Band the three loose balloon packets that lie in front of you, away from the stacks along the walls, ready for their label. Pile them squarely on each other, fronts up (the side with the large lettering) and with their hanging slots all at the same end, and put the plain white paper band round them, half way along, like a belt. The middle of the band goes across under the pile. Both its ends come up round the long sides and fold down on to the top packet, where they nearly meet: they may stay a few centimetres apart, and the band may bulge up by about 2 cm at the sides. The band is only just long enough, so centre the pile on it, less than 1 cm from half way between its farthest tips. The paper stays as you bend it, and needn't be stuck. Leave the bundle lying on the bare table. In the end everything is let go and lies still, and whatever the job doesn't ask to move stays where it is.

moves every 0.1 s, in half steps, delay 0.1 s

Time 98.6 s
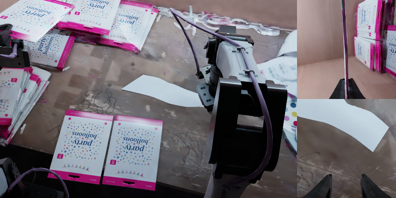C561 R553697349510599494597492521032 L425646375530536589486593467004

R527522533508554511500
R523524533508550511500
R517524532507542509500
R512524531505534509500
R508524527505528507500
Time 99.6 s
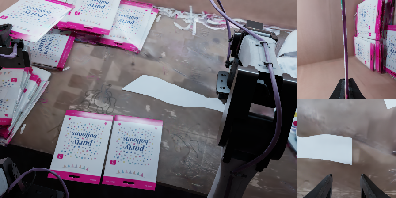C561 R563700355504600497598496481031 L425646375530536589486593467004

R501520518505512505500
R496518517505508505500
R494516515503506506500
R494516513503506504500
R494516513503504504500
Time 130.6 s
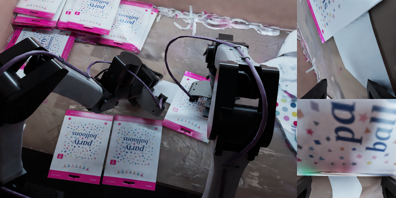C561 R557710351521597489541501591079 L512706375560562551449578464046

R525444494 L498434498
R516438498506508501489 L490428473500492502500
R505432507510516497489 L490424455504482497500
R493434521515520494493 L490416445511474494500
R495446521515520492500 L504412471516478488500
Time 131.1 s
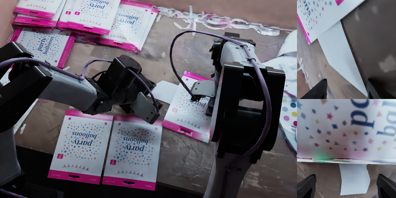C561 R557706349514598485544507589069 L505707362549574545441567455046

R484452518515522492485 L508408483522472483500
R474454520515524492485 L505410479522466481500
R465452523517528494492 L501410464522462483500
R477454525519524491500 L513410480521470479500
R471456524519526491485 L512412484523466477500
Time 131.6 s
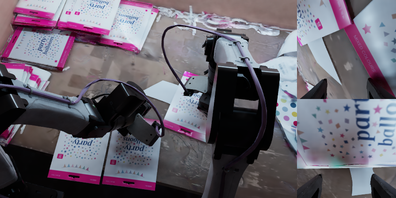C561 R549704349510598484553508584055 L502703347540576552442565450046

R463460523519528491485 L507418477523462477500
R449462523519530493492 L504420457523460477500
R463464523519524493500 L514420472521468475500
R461466524519526493484 L509424475520464473500
R455468523519530493484 L504430469520462471500
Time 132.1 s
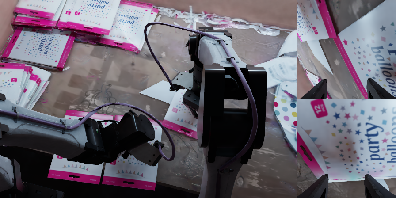C561 R540702349507599485563508577034 L498701337529574561447566446046

R441470522519532493492 L505430451522460469500
R454470521519526493500 L515430466520468467500
R453470523519528493484 L512432470521464465500
R449470523519532493484 L513436464521464461500
R433472524519534493491 L511442446523464460500
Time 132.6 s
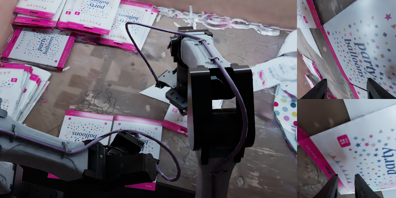C561 R528702349505599485572507569010 L493700324519568570455570445046

R447472526520528495500 L515448460519470463500
R446476530520530495491 L509456464519468461500
R440480533520534495491 L506462459520468459500
R432482536520536495500 L506470445521470461500
R440486531518530496500 L513470452517476461500
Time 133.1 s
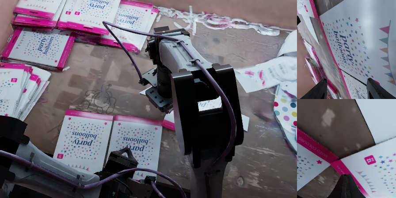C561 R514701349502599487581506559000 L489701312513560579464577447046

R452498529516528496500 L515468464515476460500
R464504529514528496500 L518470469515478460500
R464504533516524496500 L522474469513482464500
R465502535518520496500 L526476468511488466500
R469498537518518496500 L527476474508490469500
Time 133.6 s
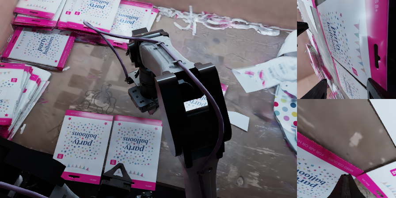C561 R505703348500599486587507549000 L485702305507552585476584451046

R475496538518516496500 L529476478506494469500
R479496539518514496500 L529478478504496471500
R483498537518514496500 L531480477504498473500
R483498535518512496500 L533482475503498475500
R481498535518512496500 L533484475503498475500
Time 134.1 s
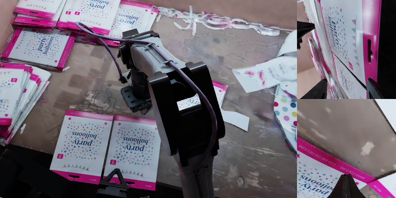C561 R501704349500599487589506544000 L484703302506548588482587454046

R485496536518510496500 L531482479501498478500
R491494538518508496500 L532482483499500480500
R497492537518506496500 L530482486497500480500
R499490536518506496500 L533482487497502482500
R499492536518506496500 L533484487497502482500
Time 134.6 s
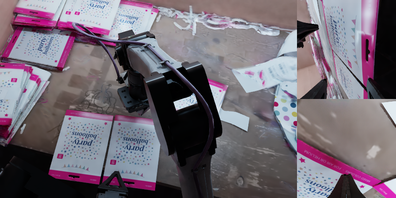C561 R499704349499599487590506543000 L484702302505546589484588455046

R499490536518506496500 L534484485497504482500
R500492532516504496500 L529486488498504484500
R501494522512502496500 L521488493498504488500
R504496512508500497500 L514490498499502492500
R503496506 L512492498499502492500
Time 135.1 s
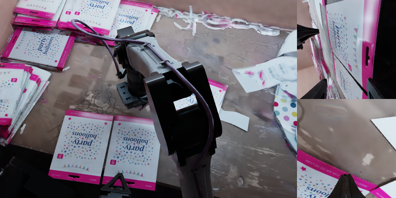C561 R498704353500600493591503541000 L487701300508546588488588455046

R502496502 L510494499499502492500
R502496498 L508496499
R500496498 L504500499
R499496496
R499496496
